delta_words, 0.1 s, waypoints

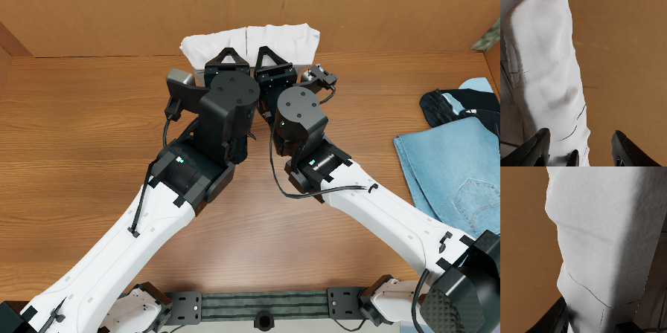R 27 447 387, -23 0 97, 4 100 1, 19. L -35 416 347, -2 22 98, 1 -98 22, 37. Camera 801, 0 94 35, 100 0 0

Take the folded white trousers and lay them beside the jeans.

R left 4 up 15 near 6 tipaway 1 ccw 1 tipleft 2 close 19 L left 12 up 1 near 29 tipnear 1 ccw 1 open 7
